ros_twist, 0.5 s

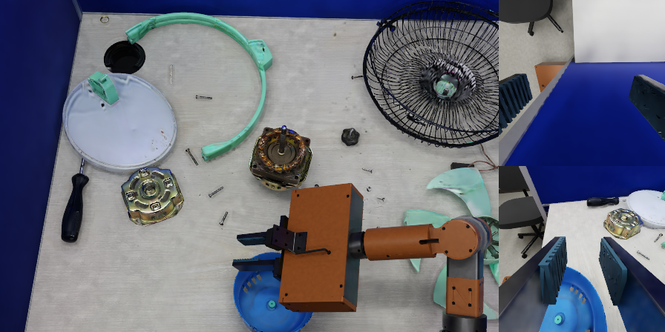R 320 30 126, 8 86 -51, 99 -12 -4, 28. L 260 461 443, 0 1 -100, 100 -2 0, 88. Camera 62 20 955, 43 1 -90, 3 -100 0

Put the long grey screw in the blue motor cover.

right_twist: {linear: {x: 0.096, y: 0.094, z: -0.065}, angular: {x: -0.33, y: -0.07, z: 0.37}}
right_gripper: {position: 0.028}
left_twist: {linear: {x: 0.000, y: 0.000, z: 0.000}, angular: {x: 0.00, y: 0.00, z: 0.00}}
left_gripper: {position: 0.088}
